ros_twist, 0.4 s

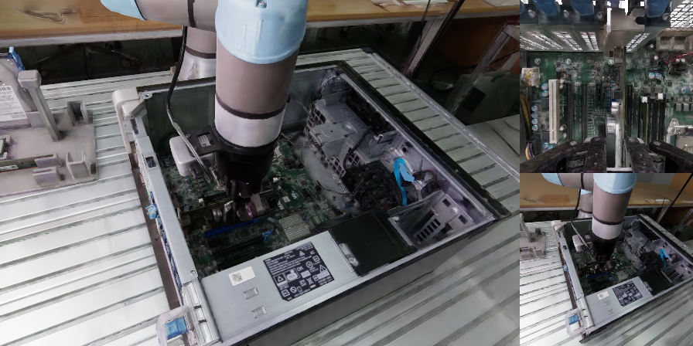R 456 -105 81, 0 1 -100, -100 -2 0, 16. Camera 701 -243 490, -55 37 -75, 42 90 14

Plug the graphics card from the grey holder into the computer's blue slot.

twist: {linear: {x: -0.001, y: -0.003, z: -0.009}, angular: {x: 0.00, y: 0.00, z: 0.00}}
gripper: {position: 0.000}
